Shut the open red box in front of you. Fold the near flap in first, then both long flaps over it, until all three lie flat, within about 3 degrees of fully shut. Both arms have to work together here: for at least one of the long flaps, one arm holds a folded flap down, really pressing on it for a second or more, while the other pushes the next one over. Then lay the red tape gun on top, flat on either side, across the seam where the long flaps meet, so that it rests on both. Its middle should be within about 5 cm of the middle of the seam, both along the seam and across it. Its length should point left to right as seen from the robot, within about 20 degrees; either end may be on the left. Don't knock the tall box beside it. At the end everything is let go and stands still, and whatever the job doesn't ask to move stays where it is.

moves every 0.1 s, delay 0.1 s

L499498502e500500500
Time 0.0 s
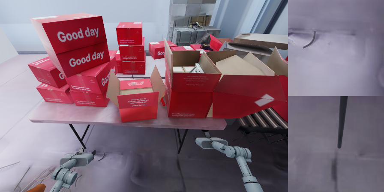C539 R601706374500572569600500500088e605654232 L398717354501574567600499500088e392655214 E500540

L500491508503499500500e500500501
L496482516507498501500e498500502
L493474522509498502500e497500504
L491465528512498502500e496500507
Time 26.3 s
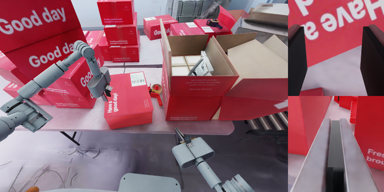C550 R543658320471533590595499531000e626643187 L443648370501600500471500404033e378594318 E506550

B518493489
B519493489
B519494488
B519494488
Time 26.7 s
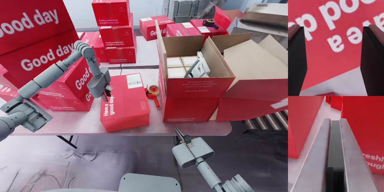C551 R537662326470533589595499532000e622648194 L437653374501600500472500404033e372599322 E506550

B519494488
B519493489
B519493489
B519493488
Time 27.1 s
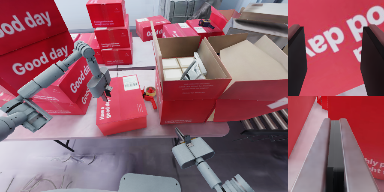C551 R540660322471533590595499531000e624646189 L440651370501600500471500404033e375597318 E506550

B518493488
B518493488
B518493489
B519494489
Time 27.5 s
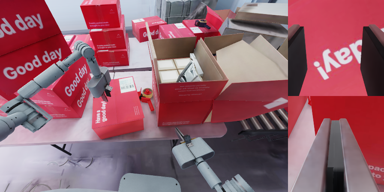C551 R540659321470533590595499532000e625645188 L440650369501600500472500404033e376596317 E506550

B519494488
B519494488
B519493488
B519493489
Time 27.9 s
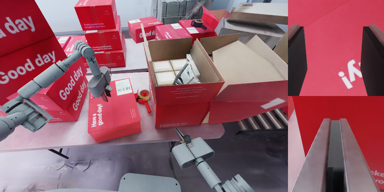C551 R538661322471533590595499531000e622647189 L439652371501600500471500404033e374598319 E506550

B519493489
B519493488
B519493488
B518494488
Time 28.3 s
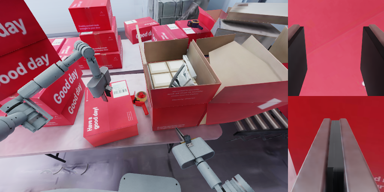C551 R540658326470533590595499532000e624644193 L440649374501600500472500404033e375595322 E506550

B518494489
B518494489
B519493489
B519493488
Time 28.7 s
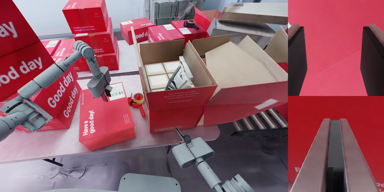C550 R538660325470533589595499532000e623646193 L438651373501600500472500404033e374597320 E506550

B519493488
B519493488
B519494488
B519494488
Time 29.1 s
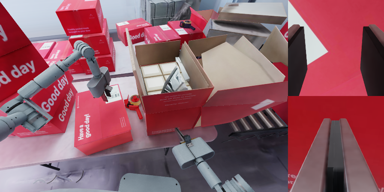C550 R540658323470533590595499532000e625643191 L440648371501600500472500404033e376594319 E506550

B519494488
B519493489
B519493489
B519493489
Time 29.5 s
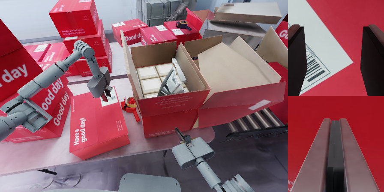C551 R542658326470533589595499532000e627644194 L441649374501600500472500404033e377595321 E506550

B519494488
B518494488
B518494488
B518493488
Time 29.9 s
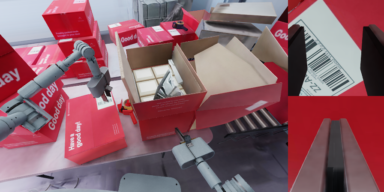C550 R540658325470533590595499532000e624644192 L440649373501600500472500404033e375595321 E506550

B514495492
B510497495
B505498497
hold
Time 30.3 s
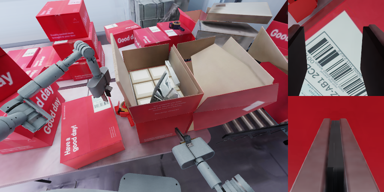C550 R539659323470533590595499532000e624645190 L439650371501600500472500404033e375596319 E506550

hold
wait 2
L505504501499498498500
L510507502499495496500
L518513503499491492500
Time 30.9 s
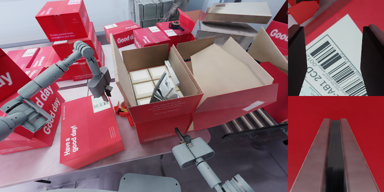C550 R539659323470533590595499532000e624645190 L440650371503600499474500403033e375597318 E506550

L525518504499489489500
L523521504498489489500e510526488
L522522504498488489500e509527486
L517518502498491491500
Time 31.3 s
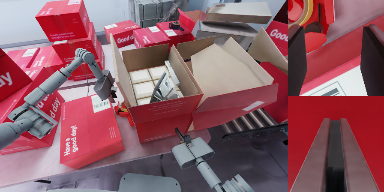C550 R539659323470533590595499532000e624645190 L449658374518598500490502401033e377604314 E506550

L511515501499495494500
L511522503499497497500
L513528503
L512532502
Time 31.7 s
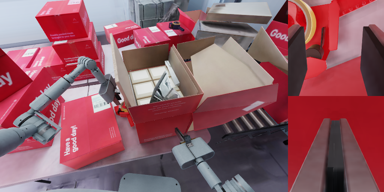C550 R539659323470533590595499532000e624645190 L455666375526597500498501400033e380610311 E506550

L510536502
L508535502
L508532502
L506523501
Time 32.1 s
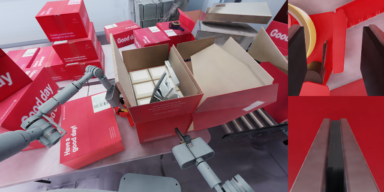C550 R539659323470533590595499532000e624645190 L459681377526597500498500400033e385614310 E506550

L504515500
L503508500
L501502500
hold
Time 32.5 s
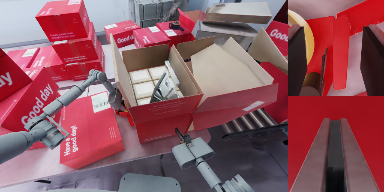C550 R539659323470533590595499532000e624645190 L461686377526597500498500400033e387615309 E506550

hold
L501507499500501501500
L502513497
L502517496500502501500
L502520496500502502500
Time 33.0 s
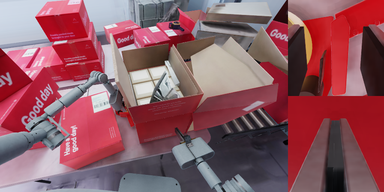C550 R539659323470533590595499532000e624645190 L461690377525597500497500400033e388616309 E506550

L501517497
L501513498
L500511499499501501500
L500511499
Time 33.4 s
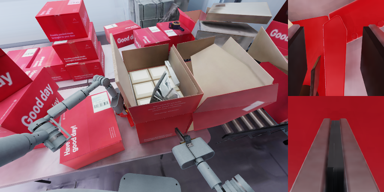C550 R539659323470533590595499532000e624645190 L461697375523597499495500400033e390618308 E506550

L500512499
L500512500500500501500
L500510500
L501509499499500501500
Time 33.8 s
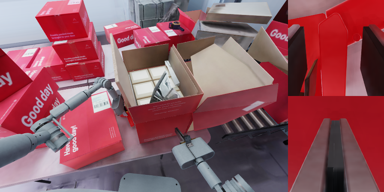C550 R539659323470533590595499532000e624645190 L461702376522598498495500400033e392618308 E506550

L501505500499500501467
L500501500500500500467
L500499500500500500484
L500500500500500500484
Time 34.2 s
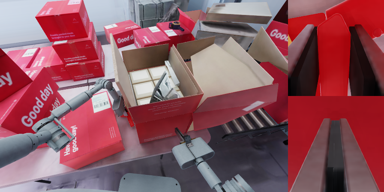C550 R539659323470533590595499532000e624645190 L461704376521598498495499400017e393618309 E506550

L500501500500500500484
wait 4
L497495505
L494491510
L492487515
L492482518
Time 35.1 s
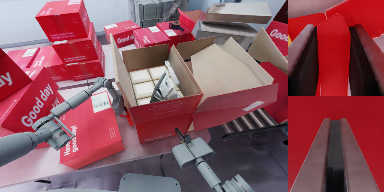C550 R539659323470533590595499532000e624645190 L460702377520598497494498400017e394616310 E506550

L492475521
L493470524
L495461520
L496454514
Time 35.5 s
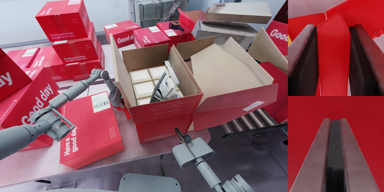C550 R539659323470533590595499532000e624645190 L456691386520598497495498400017e394608316 E506550

L498446511
L499440509
L498443505
L497446502e499487506
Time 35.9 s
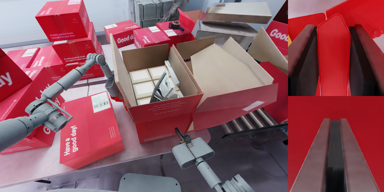C550 R539659323470533590595499532000e624645190 L457667389521598497494498400017e393600320 E506550

L494458499e499494503
L493468497
L482482489500504500490
L471493482501508500490
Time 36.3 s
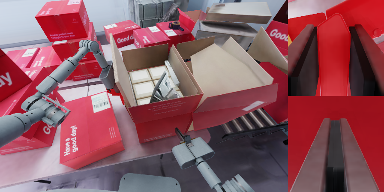C550 R539659323470533590595499532000e624645190 L454651388521598497492498400017e390597321 E506550

L469499480501508500490
L471502480500507500490
L477501484500508500490e485510490
L485501487500510500490e493508493
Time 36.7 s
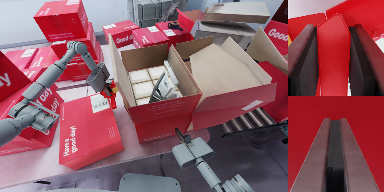C550 R539659323470533589595499532000e624645190 L441650379520598495480499402017e378601317 E506550

L486502484500515500490
L482502480500520500490
L479502478500521501490
L479502476500522501490
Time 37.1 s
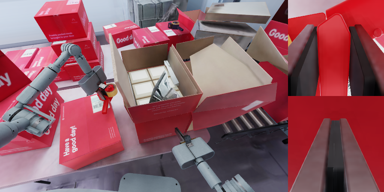C550 R539659323470533589595499532000e624645190 L434650372518598490456499410017e372603313 E506550

L479503476500522500490
L479503477500522500490
L479503476499523500490
L479502476500523500490
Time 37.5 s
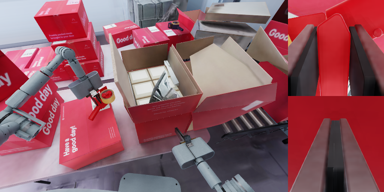C550 R539659323470533589595499532000e624645190 L425651361514598484427499431017e364603309 E506550

L479502476500522500490
L479503476500522501490
L479503476500522501490
L479502476500523500490
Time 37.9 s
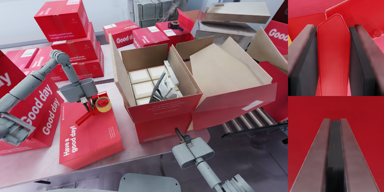C550 R539659323470533589595499532000e624645190 L416652351507598480408499461017e355602305 E506550

L479502477500522500490
L479503477500521500490
L483502481500518500490
L486502484500514500490
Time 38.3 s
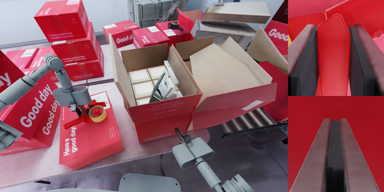C550 R539659323470533589595499532000e624645190 L408653341501598479400499494017e347600300 E506550

L491501489500510500490
L494501493500506501490
L497500497
hold
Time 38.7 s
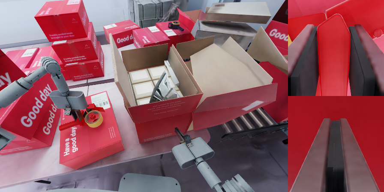C550 R539659323470533589595499532000e624645190 L404653337497598479400499507017e344599298 E506550

hold
hold
L500506500
L500512500
L500513500
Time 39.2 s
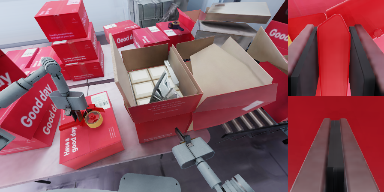C550 R539659323470533589595499532000e624645190 L404654337497598479400499507017e344599297 E506550

L500511500
L500508500
L500505500
L500502500
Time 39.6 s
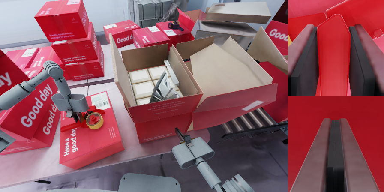C550 R539659323470533589595499532000e624645190 L404658337497598479400498507017e343601296 E506550

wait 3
L500500500500500500516
L500500500500500500516
L500501500500500500509
hold
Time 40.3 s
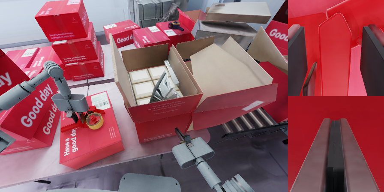C550 R539659323470533589595499532000e624645190 L404659337497598479400498507032e343601296 E506550

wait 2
L500493500
L500485500
L500479498
L499475495
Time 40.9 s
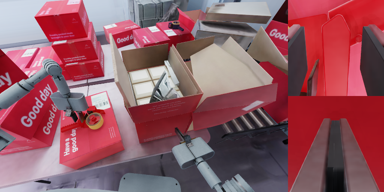C550 R539659323470533589595499532000e624645190 L404655337497598479400499508032e343600297 E506550

L498473484
L497472475
L497477475
L498481478
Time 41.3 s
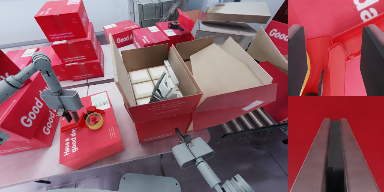C550 R539659323470533589595499532000e624645190 L403643329497598479400499508032e341596296 E506550

L498487484
L499491489
L500496495
hold
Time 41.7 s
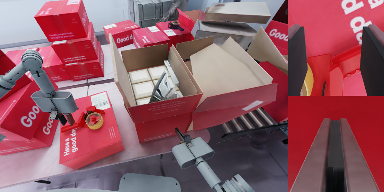C550 R539659323470533589595499532000e624645190 L403637323497598479400499508032e338595295 E506550

hold
hold
hold
hold
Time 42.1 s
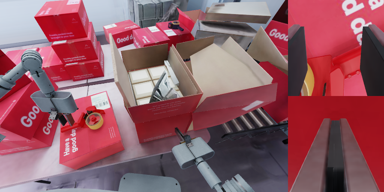C550 R539659323470533589595499532000e624645190 L403637323498598479400499508032e338595295 E506550

hold
hold
hold
hold
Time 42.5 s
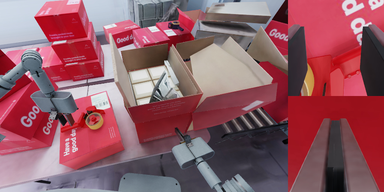C550 R539659323470533589595499532000e624645190 L403637323498598479400499508032e338595295 E506550

hold
hold
hold
hold
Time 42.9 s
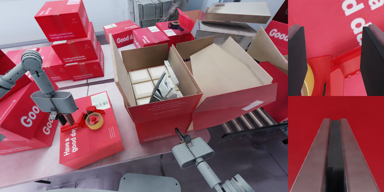C550 R539659323470533589595499532000e624645190 L403637323498598479400499508032e338595295 E506550

done
